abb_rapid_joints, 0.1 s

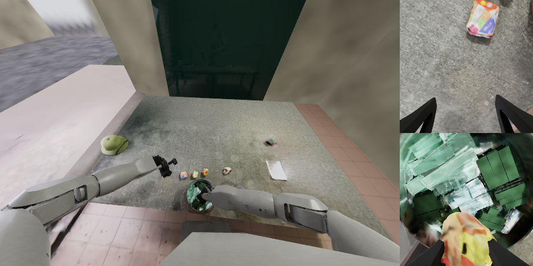R joints -30 -26 90 88 -84 -43 -45, 316 38 124, 9 10 -99, 65 -76 -2, 34. L joints 44 54 -90 -79 35 37 24, 483 323 161, 6 -12 -99, -86 -52 1, 66. Torso joints -46. Base. Camera 158 60 1047, 63 1 -77, 1 -100 0
T_ROB_R: MoveAbsJ [-30.2,-26.2,90.4,87.7,-84.2,-43.1,-44.7], vmax, fine, tool0;
T_ROB_R: g_MoveTo 34.2;
T_ROB_L: MoveAbsJ [44.2,53.5,-90.1,-78.6,34.7,36.7,24.2], vmax, fine, tool0;
T_ROB_L: g_MoveTo 66.3;
Set_torso [-46.1];
Set_base [0.0,0.0,0.0];

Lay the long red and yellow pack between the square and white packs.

T_ROB_R: MoveAbsJ [-30.1,-26.5,87.3,86.4,-86.5,-41.8,-45.8], vmax, fine, tool0;
T_ROB_R: g_MoveTo 0.0;
T_ROB_L: g_MoveTo 67.1;
Set_base [-0.1,-0.2,0.0];
